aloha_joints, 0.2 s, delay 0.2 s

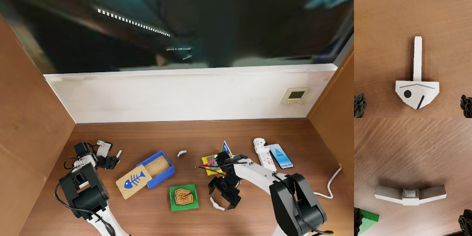R joints 21 101 61 -58 -18 64, 222 -104 51, -25 23 -94, -69 -72 0, 87. L joints 35 122 82 -23 30 45, 443 466 54, 61 -17 -77, -28 -96 -1, 84. Camera -49 68 882, 69 2 -72, 0 -100 -3
[0.608, 2.121, 1.428, -0.402, 0.517, 0.792, 0.96, 0.373, 1.761, 1.060, -1.015, -0.311, 1.124, 1.00]

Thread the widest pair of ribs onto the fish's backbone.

[0.604, 2.125, 1.425, -0.407, 0.520, 0.797, 0.96, 0.373, 1.761, 1.060, -1.015, -0.311, 1.124, 1.00]
